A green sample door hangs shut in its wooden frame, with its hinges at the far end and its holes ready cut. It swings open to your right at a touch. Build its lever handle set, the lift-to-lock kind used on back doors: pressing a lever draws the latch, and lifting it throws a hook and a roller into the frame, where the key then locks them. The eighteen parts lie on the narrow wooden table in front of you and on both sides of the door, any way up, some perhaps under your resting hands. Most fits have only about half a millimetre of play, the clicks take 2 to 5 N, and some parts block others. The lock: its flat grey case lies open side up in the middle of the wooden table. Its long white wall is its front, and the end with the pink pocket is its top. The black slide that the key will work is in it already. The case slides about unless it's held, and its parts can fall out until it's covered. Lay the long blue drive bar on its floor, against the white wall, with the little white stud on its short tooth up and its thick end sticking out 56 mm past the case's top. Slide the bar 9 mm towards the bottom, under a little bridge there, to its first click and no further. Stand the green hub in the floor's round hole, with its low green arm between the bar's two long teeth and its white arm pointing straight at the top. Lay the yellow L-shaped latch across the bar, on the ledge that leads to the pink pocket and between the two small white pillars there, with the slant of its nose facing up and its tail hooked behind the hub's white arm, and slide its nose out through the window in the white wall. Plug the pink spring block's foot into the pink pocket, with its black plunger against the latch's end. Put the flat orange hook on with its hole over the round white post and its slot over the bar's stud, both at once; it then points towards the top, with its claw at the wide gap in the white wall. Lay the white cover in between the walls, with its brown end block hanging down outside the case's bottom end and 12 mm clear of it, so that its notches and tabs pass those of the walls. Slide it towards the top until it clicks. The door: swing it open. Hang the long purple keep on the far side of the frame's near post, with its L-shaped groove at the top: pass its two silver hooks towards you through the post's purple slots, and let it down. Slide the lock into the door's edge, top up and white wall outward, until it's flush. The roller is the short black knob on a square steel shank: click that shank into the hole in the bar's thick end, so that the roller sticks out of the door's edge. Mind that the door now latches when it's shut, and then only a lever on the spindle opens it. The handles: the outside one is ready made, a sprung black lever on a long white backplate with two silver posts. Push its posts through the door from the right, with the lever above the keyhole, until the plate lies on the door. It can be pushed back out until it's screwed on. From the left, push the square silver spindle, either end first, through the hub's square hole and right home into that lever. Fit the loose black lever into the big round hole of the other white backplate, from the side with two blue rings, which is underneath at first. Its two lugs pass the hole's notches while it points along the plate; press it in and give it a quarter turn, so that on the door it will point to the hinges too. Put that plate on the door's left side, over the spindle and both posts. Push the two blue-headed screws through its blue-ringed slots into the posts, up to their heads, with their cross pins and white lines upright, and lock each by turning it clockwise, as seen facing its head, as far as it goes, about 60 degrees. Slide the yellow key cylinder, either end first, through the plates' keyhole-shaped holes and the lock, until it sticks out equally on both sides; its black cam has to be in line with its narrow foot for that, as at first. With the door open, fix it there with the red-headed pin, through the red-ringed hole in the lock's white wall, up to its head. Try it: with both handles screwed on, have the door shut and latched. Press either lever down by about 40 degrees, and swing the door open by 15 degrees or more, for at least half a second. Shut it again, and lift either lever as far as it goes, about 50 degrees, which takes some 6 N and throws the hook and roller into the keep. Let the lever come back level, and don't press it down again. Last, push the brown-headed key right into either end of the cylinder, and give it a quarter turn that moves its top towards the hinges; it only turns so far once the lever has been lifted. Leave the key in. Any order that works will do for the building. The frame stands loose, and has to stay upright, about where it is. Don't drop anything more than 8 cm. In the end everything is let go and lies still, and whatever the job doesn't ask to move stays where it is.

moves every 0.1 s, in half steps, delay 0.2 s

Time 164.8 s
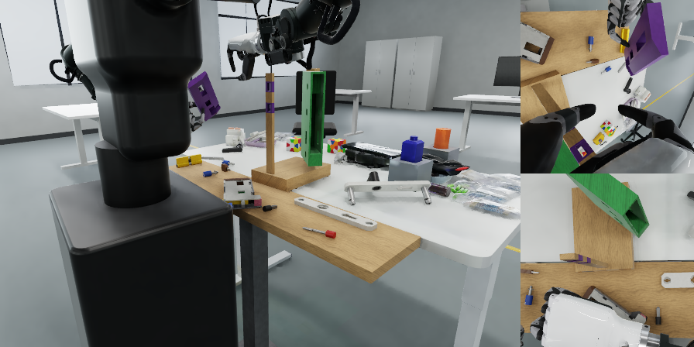C517 R487503478474575561450436558024e533470372 L457526503578447533562556444018e357492521

L527492511537498496490
L528490509537498496490
L527492508538498497490
L525492510538498497490
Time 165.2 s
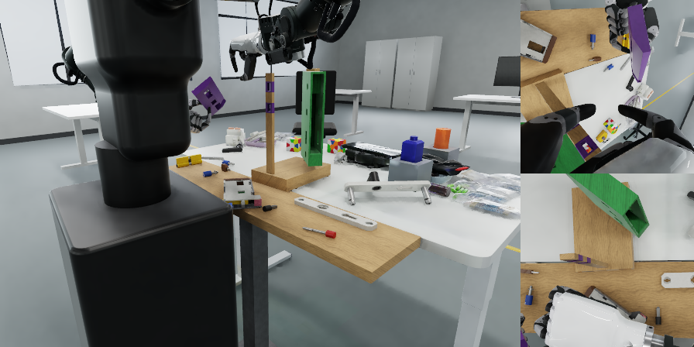C517 R488503478475575561450436559024e533470371 L461525505577439519563567461018e359493521

L527492511538498497490
L527490511538500494490e514504511
L527490508538500494490
L527494508538498497490
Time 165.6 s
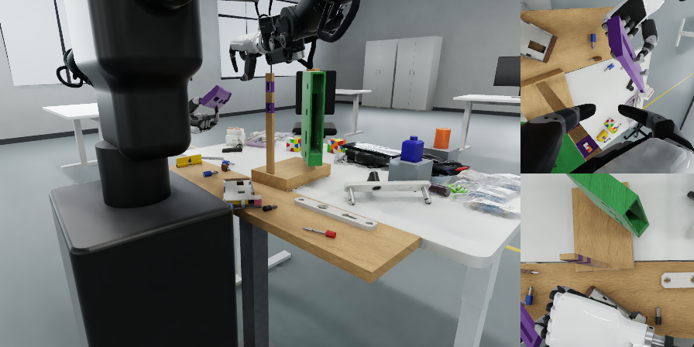C517 R488503478475575561450436559024e533470371 L466524506575434501565574481018e360495521

L527492511538498497490
L527488511538498494490
L527488511538498494490
L525490510538498497490
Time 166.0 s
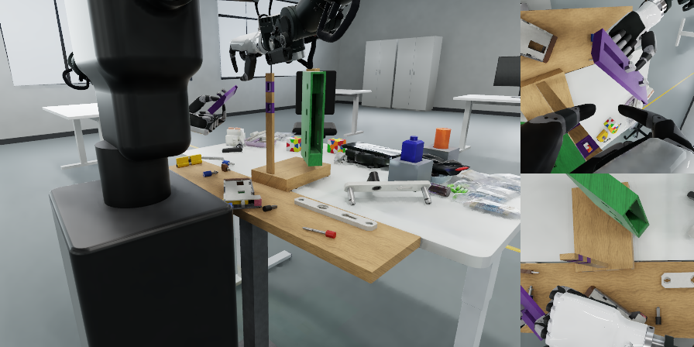C517 R488503478475575561450436559024e533470371 L472523507574435483567575502018e362496523

L527490511538498497490
L528488509538498494490
L528488509538498494490
L525490510539498495490
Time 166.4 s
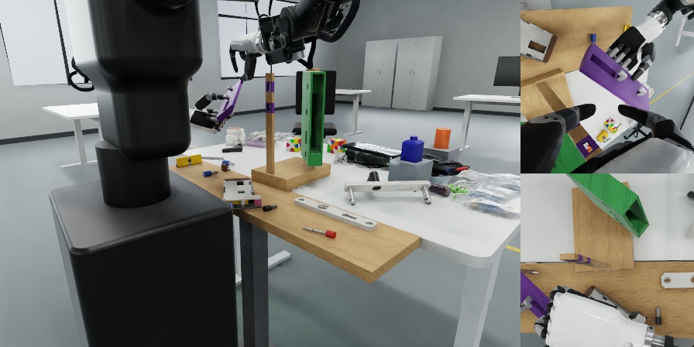C517 R488503478475575561450436559024e533470371 L477522509573440466568570523018e365497525

L525488510539498495490
L528486509537498496490
L528486509538500494490
L527486508538500494490
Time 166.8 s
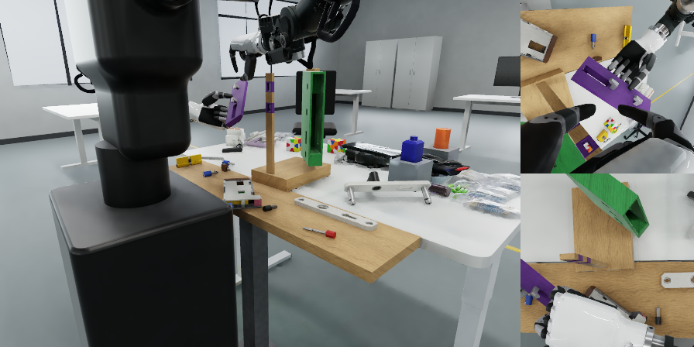C517 R488503478475575561450436559024e533470371 L482521510572451451569559542018e367498526

L527490511538498494490
L525488510538498494490
L527488508538498494490
L527488508539498495490
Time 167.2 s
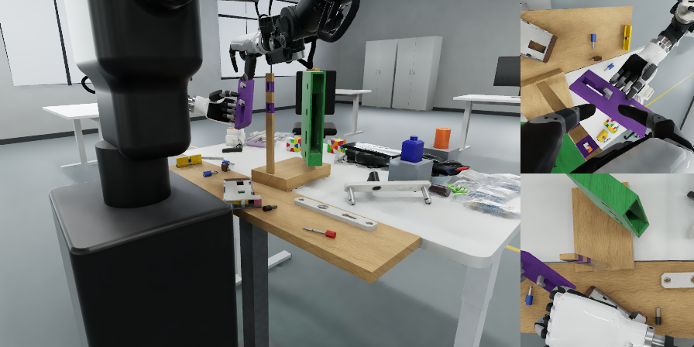C517 R488503478475575561450436559024e533470371 L487520512571464439570544556018e371498529

L528488507538500497490e522494520
L527488508537500496490
L525488507538500494490
L529490505539498495490
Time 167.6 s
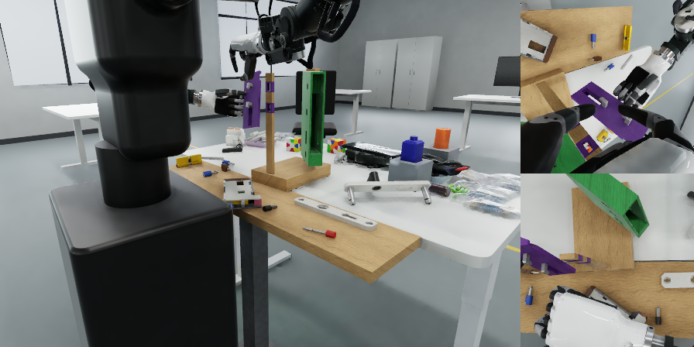C517 R488503478475575561450436559024e533470371 L492518514570480432571525566018e375498531

L534490502539498495490
L541488484527500495490
L545492469515500497490
L530494475507500498490
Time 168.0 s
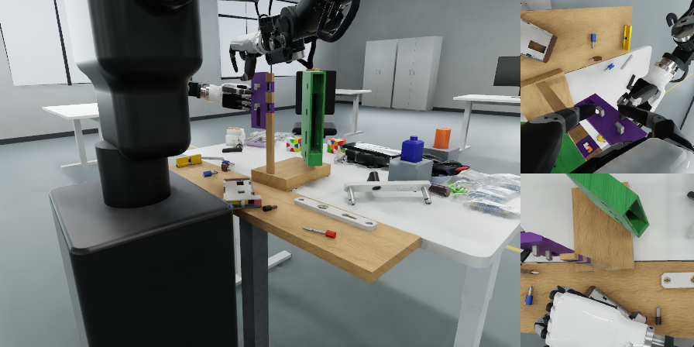C517 R488503478475575561450436559024e533470371 L498517514571498429571505571018e380499534

L523492477
L525496479
L524494476
L516494487
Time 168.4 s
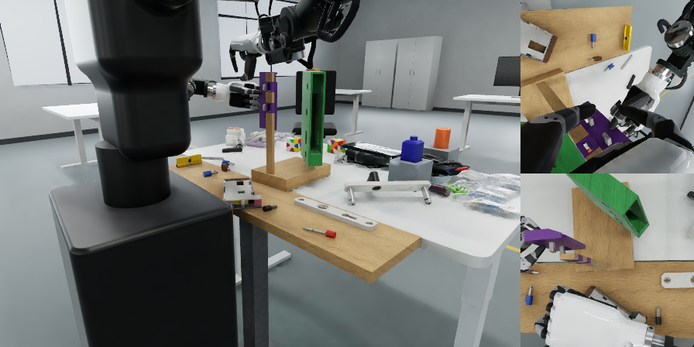C517 R488503478475575561450436559024e533470371 L504517509571501430570502571018e385502534

L513496490
L513498490
L511498489
L510498490
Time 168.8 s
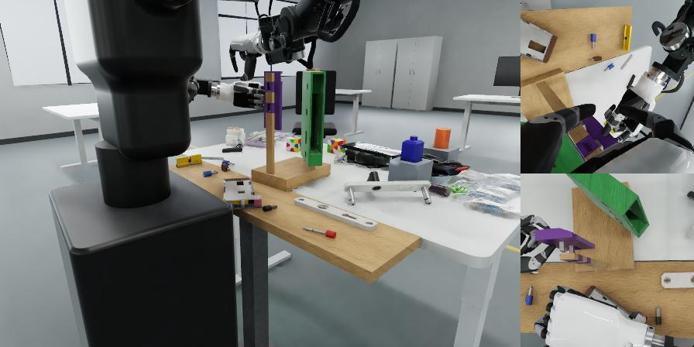C517 R488503478475575561450436559024e533470371 L507517506571501429571502571018e389504533

L511498493
L511496493
L511496493
L508496493
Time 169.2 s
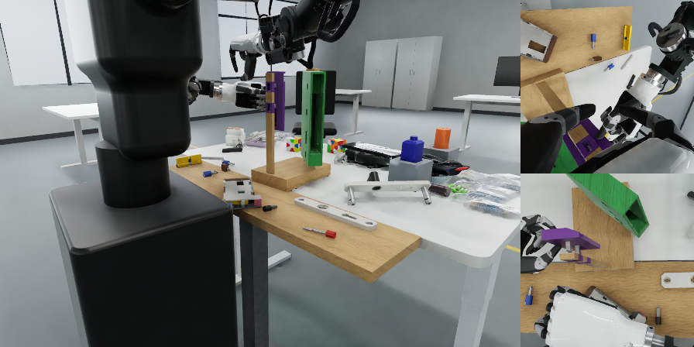C517 R488503478475575561450436559024e533470371 L509517504571501429571502571018e391506533

L505498497
hold
hold
hold
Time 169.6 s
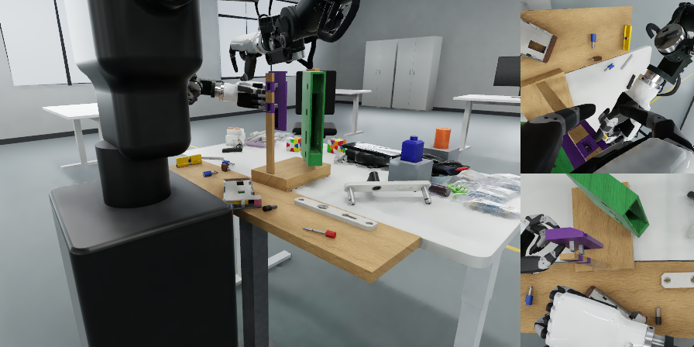C517 R488503478475575561450436559024e533470371 L510516503571500429571502571018e392506532

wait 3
L495498496498502499490
L493498492
L493500492
L494502495
L494504495
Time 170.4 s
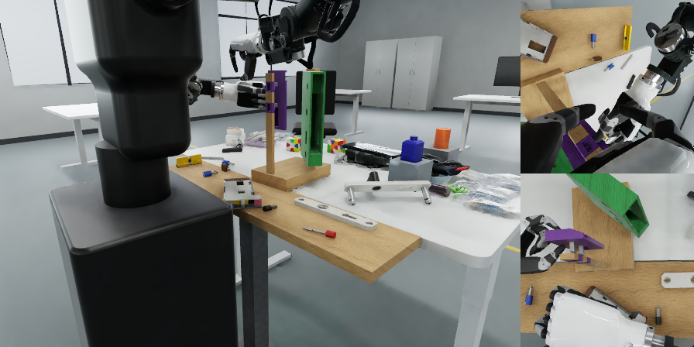C517 R488503478475575561450436559024e533470371 L510516502570500429571501570018e392506532

L492502494
L491502493
L489502491
L490502490
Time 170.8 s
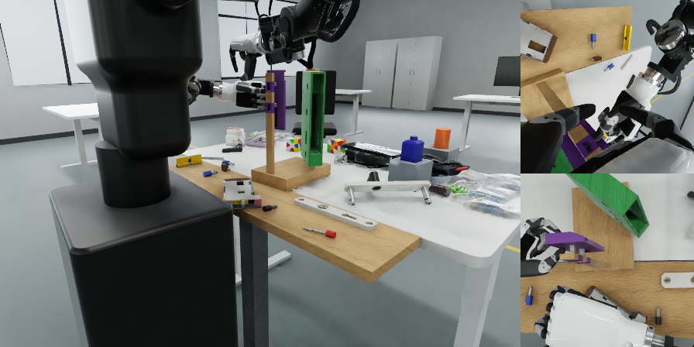C517 R488503478475575561450436559024e533470371 L509516501570499429571501570018e391506532

L490502490
L490502490e489510489
L489502489e488510486
L492502491
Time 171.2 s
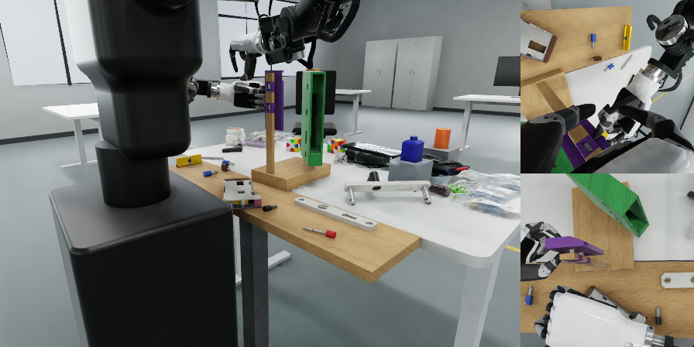C517 R488503478475575561450436559024e533470371 L507516500570500429571501570018e390507532

L495502493
L497500495
L498500496
hold
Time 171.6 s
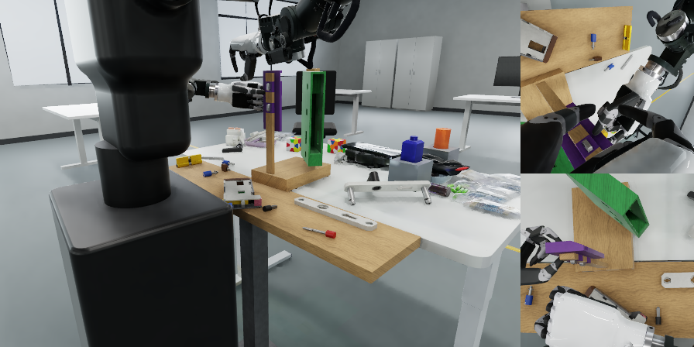C517 R488503478475575561450436559024e533470371 L506516499570500429571501570018e389508530

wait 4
L498502499
hold
L500504500
L500506500
L500510500
L500512500
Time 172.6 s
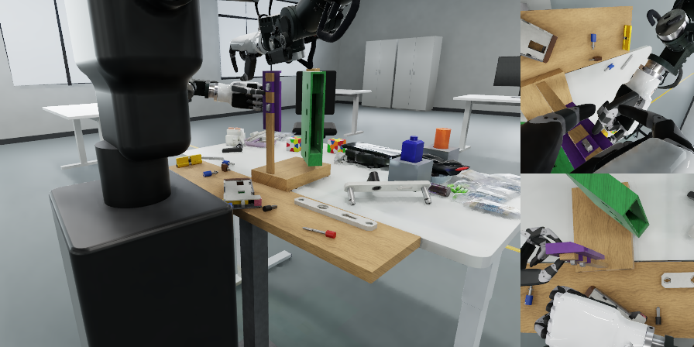C517 R488503478475575561450436559024e533470371 L506516499570499429571501570018e389508530

L500514500
L498514499
L498510499e496508489
L500506500e496508492
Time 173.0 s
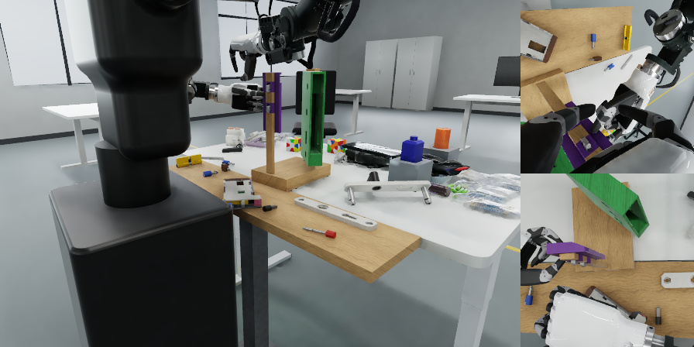C517 R488503478475575561450436559024e533470371 L506518499570499429571501570018e389508529

L500504500
L500504500
L500504500
L500504500
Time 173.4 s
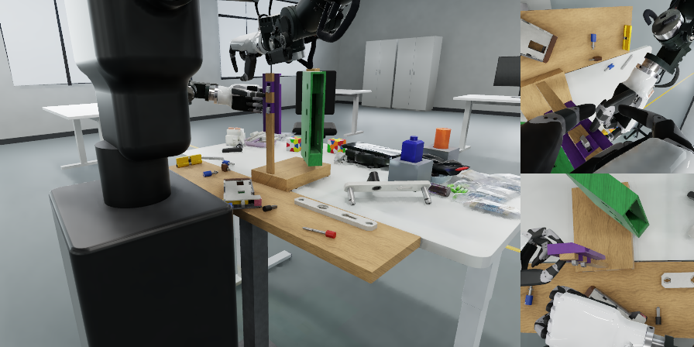C517 R488503478475575561450436559024e533470371 L506518499570499429571501570018e388509528

L500504500
L500504500
L500502500
L500500500
L500500500500500500514
L500500500500500500510
L500500500500500500508
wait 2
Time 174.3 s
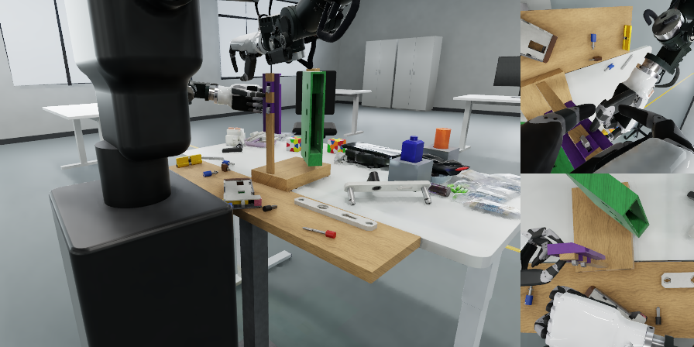C517 R488503478475575561450436559024e533470371 L506518499570499429571501570018e388509528

hold
L497500500500500500512
L496500502500500500512
L498502506500500500508
L498502506
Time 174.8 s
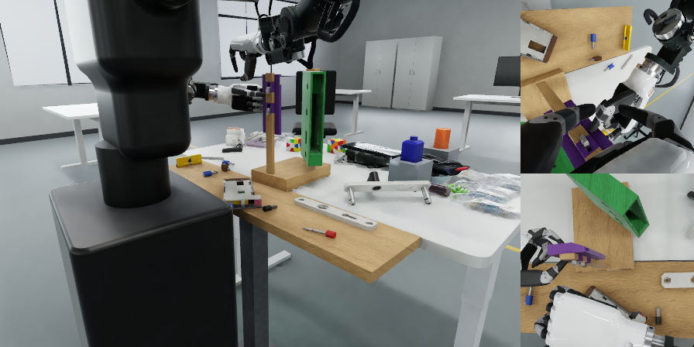C517 R488503478475575561450436559024e533470371 L506518498570499429571501570023e388509528

L499504507
L501504506
L501504506
L501502506
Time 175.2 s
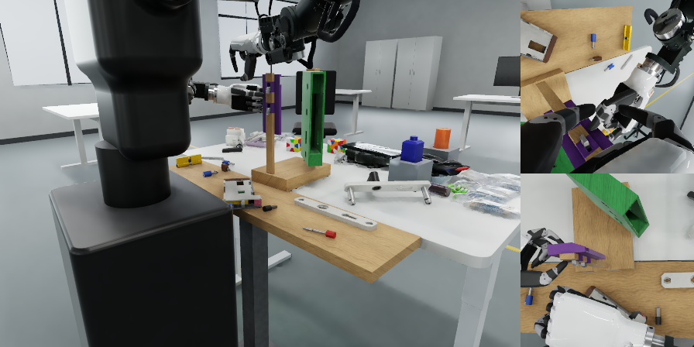C517 R488503478475575561450436559024e533470370 L505518498570499428572501570025e388509529

L499502504
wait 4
R513500493494508513513 L494500508
R528498487489518524513 L486500514
R536498483489522527509 L472508526506500502540
R537500486489524527505 L464514533513502503540
R537502488488524529500 L466530527523504506540
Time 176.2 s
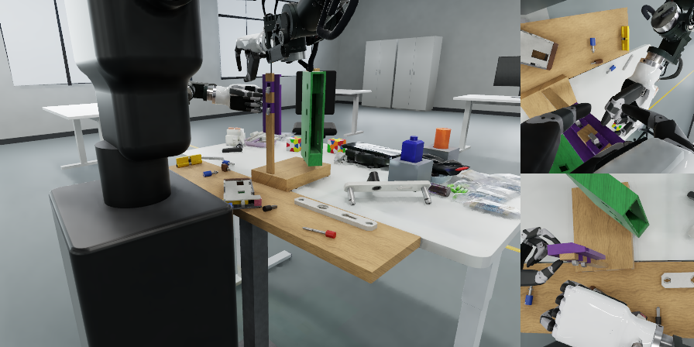C517 R491503476471575560463434565033e532469368 L503518501570500429571501570034e386507529

R537504488488522529500 L469544516531508509540
R536506490488522529500 L469554506531512512531
R536506493489522530500 L469556504531514512514
R533508493491522528500 L468558495530518514505
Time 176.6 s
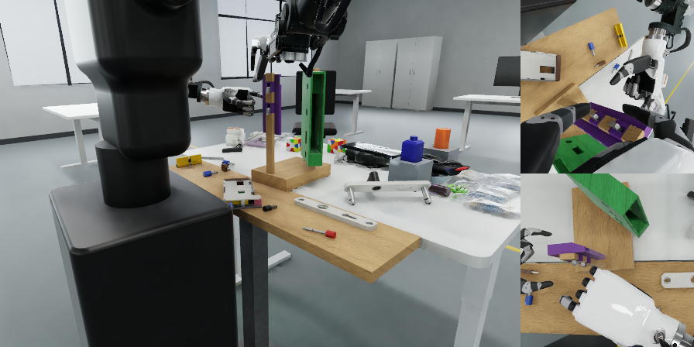C517 R498503474465573558488435575034e530467363 L497525506567515427574492567091e380502532

R535510494489522527500 L466562491526520515500
R521506496494514518500 L479538494515512510500
R518506496496512515500 L484538485515510510500
R524508499494516521500 L480550474517514514500
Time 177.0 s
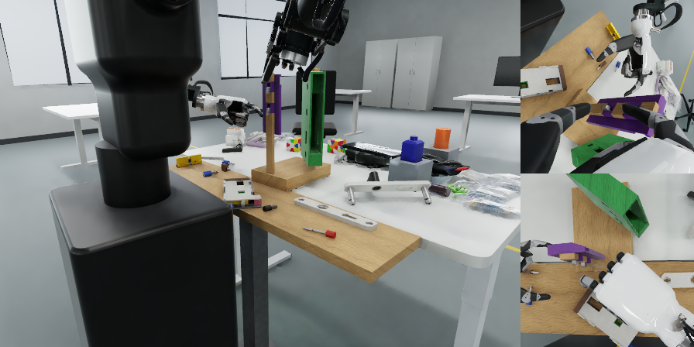C517 R505505473460570559512440579034e528467360 L490537505556535425582488556097e379498535

R522508497494514518500 L481546475513514513500
R521510499492512517500 L488542470514512511500
R524510499492514519500 L491548460517514514500
R524510499494516518500 L492546453514514514500
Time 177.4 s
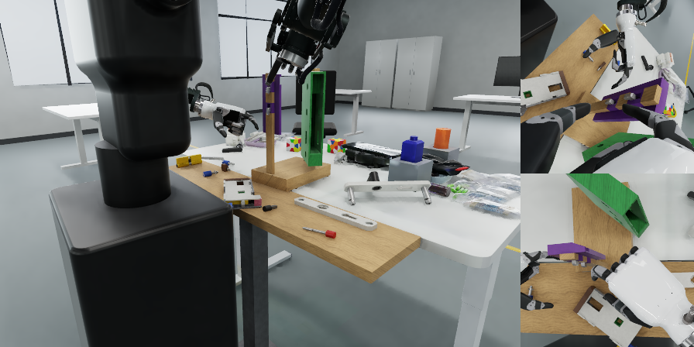C517 R508506472457567560527446580034e528467359 L486546501546548425588489547097e380497535

R524514499492516519500 L497544452516514512500
R523514500493516522500 L499546446517516511500
R521512499494514518500 L500540452515514510500
R521516499494516521500 L500542454520514510500
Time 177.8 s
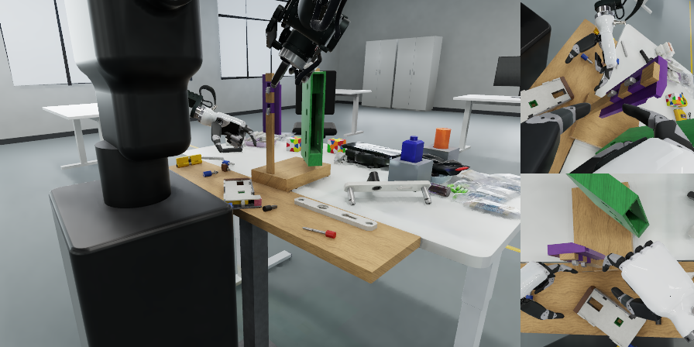C517 R513508472454564561543456579034e528467359 L485556492534561428592493538097e385501535

R526520500492520527500 L502548453524518511500
R517516501494514518500 L503530467514514508500e538512500
R516516500494512518500 L504530475517512508500e540508501
R524522499491518524500 L504542472527516511500
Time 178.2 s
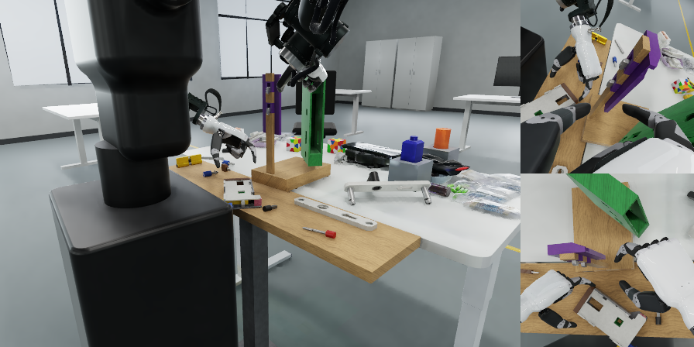C517 R518511472452560564558467575034e527468359 L484565483521572434596496527097e392505533

R528528497491522528500 L502546468530520511500
R525528497491524528500 L505542478531518509500
R525532497488524529500 L506524489518510506500
R522532497489522530500 L505504494504504501500
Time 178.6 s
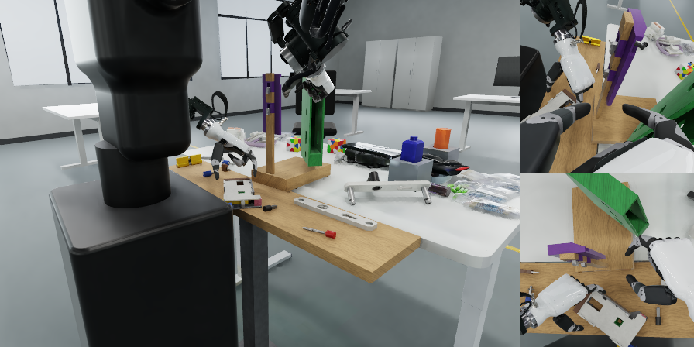C517 R523516471451555567572483567034e527470359 L484574479509584447599500516097e400508532

R511518499495512516500
R508516499494512513500
R511518499494514518500 Le491508493
R510520497494512518500 Le489510491
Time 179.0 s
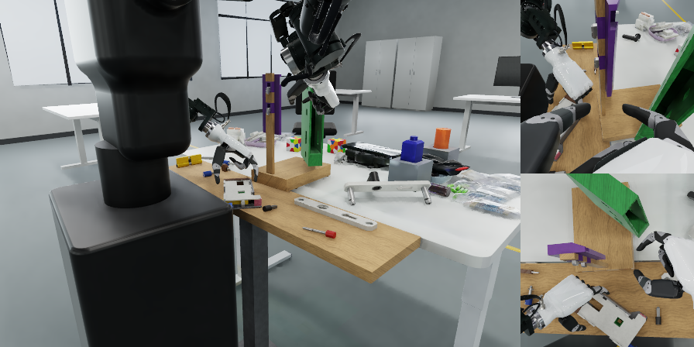C517 R527521470451552570582500557034e528471360 L485576478506587450599501513097e403509531

R507512498495508509500
R506510499497506508500
R504510501498508509500
R504512498498508509500
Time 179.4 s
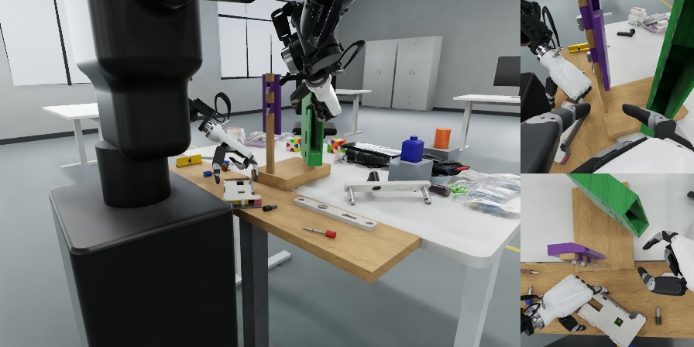C517 R528524470452550572586510551034e528472360 L485576478506587451599501513097e402510530

R504510498498508509500
R504510498495508509500 Le489510489
R504510498495506509500 Le489510489
R503506502498504506500
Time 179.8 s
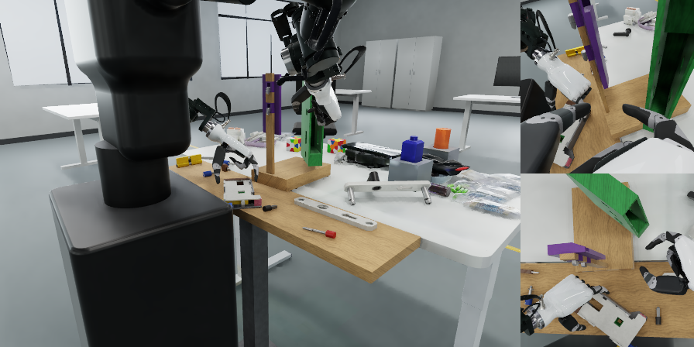C517 R529526469453549573587517545034e528473361 L485576478506587451599501513098e402510530

R503502502
hold
hold
hold
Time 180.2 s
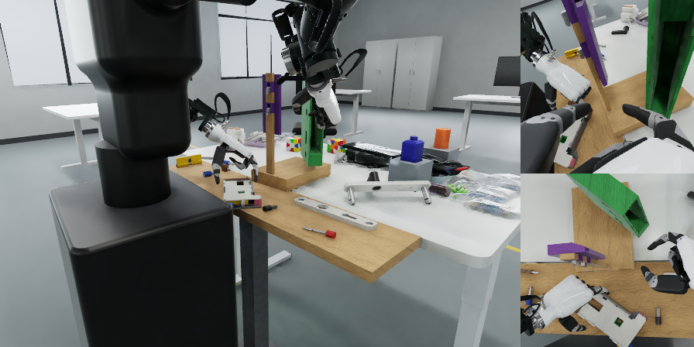C517 R530527469453549573588521543034e528474361 L485576477506587451599501513098e401511529

hold
hold
hold
hold
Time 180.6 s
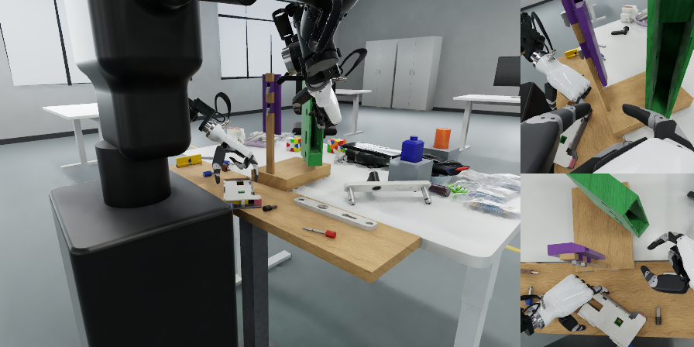C517 R530527469453548574588521543034e528474361 L485576478506587451599501513098e401511529

R504514495496510512500
R510530490490520523500
R508538486487524526500
R504536488489524527500
R500536487488522529500
R498536486488522529500
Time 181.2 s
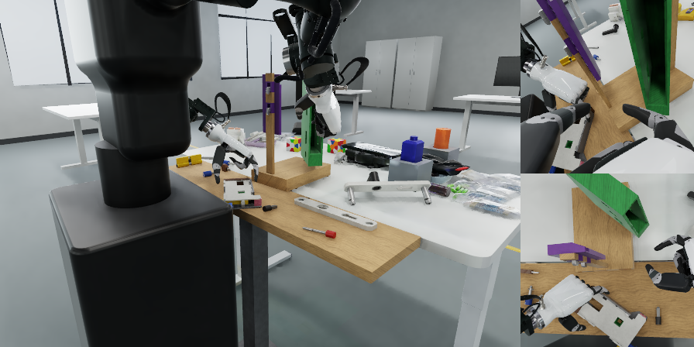C517 R532532467456546577589536528034e528476362 L485576478506587451599501513098e401511528

R496534486488522529500 Le490510490
R491534485488522529500 Le489510489
R488532486487522526500e509496515
R486532486486522527500e509492517
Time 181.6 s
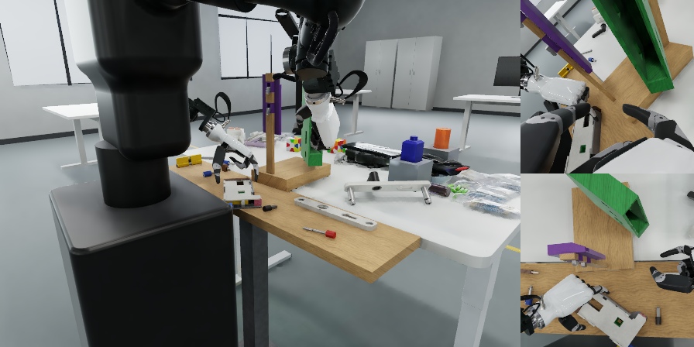C517 R532539464460545580582556510034e528478364 L485576478506587451599501513098e400512528

R489518491490522525500
R485520490489522527500
R474526487488522529500e508496516
R471524488488522529500e524456534 Le490510487
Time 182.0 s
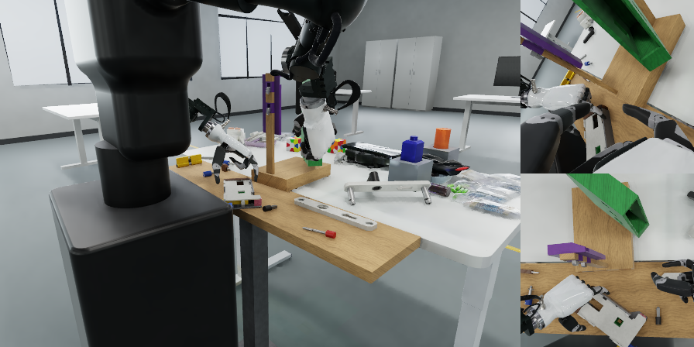C517 R529545461465544582569572491034e530477367 L485576478506587451599501513098e399512527

R477512494489520524500 Le488510486
R494492508494522518500
R484490513495520519500
R469502504491518524500
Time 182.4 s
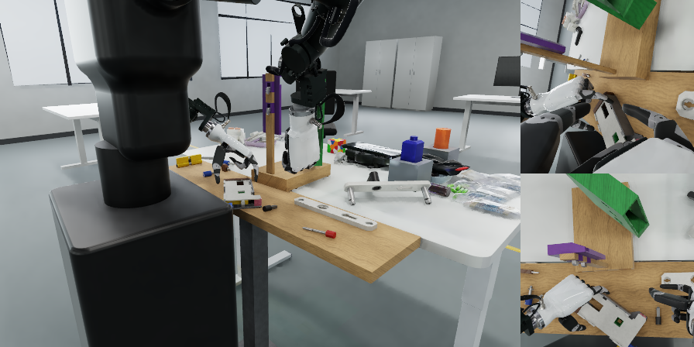C517 R522552457468545583547584473034e533470373 L485576477506587451599501513098e398513526

R463504502489518527500
R459502503491518528500
R455500503492518527500
R452502500489518527500e505488529 Le490508487
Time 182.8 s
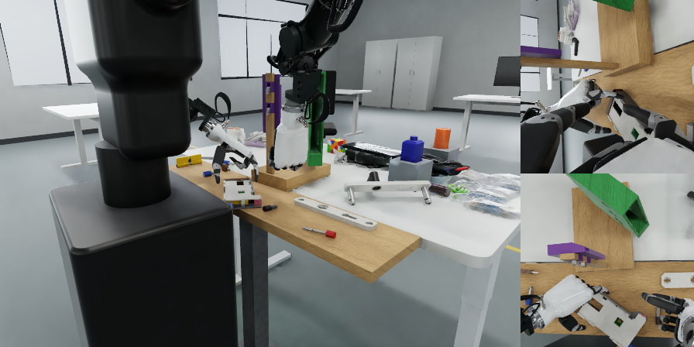C517 R515552457472546585525588461034e536465380 L485576478506587451599501513098e398514526

R446496504489518530500e504488531 Le490510487
R449490510491518528500
R451492507490516525500
R453494504493514522500
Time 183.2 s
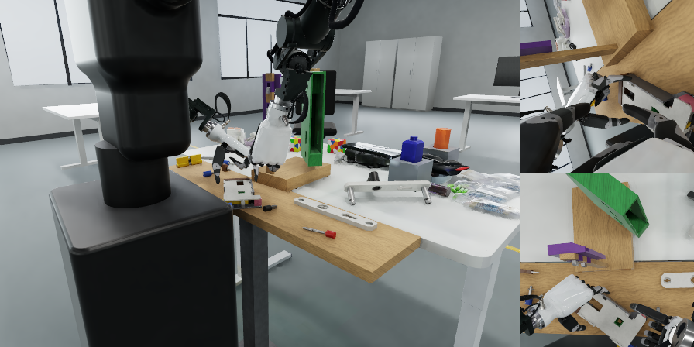C517 R505552458475547585499588452034e536464385 L485576477506587451599501513098e397515524

R462496503494510518500
R469496501495508516500e502482527
R476496501496506512500e502474530
R486488512499504507500 Le491508488
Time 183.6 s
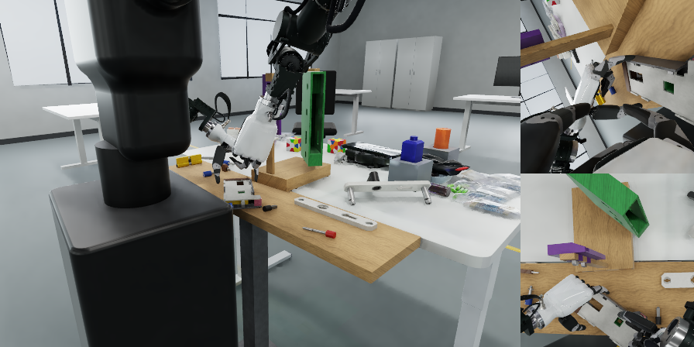C517 R496551458476548584480583447034e536465388 L485576478506587451599501513098e397515524

R485494506498504506500 Le491508485
R486498502498504506500e500482523
R487498500498502506500e499474527
R489490507500502503500
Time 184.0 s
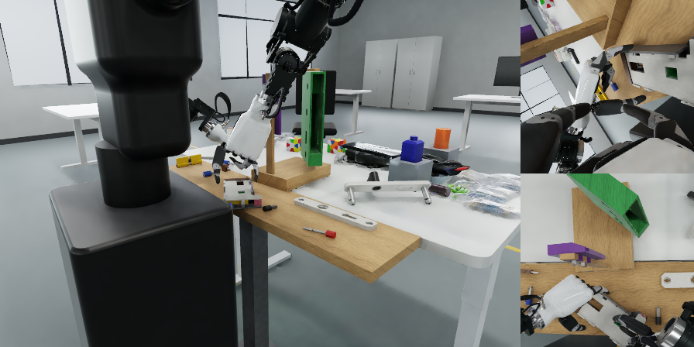C517 R493550459477548584473580447034e537462392 L485576478506587451599501513098e396516523

R488494506499502504500
R489498501e497480523
R494500501e497480520
R501494506
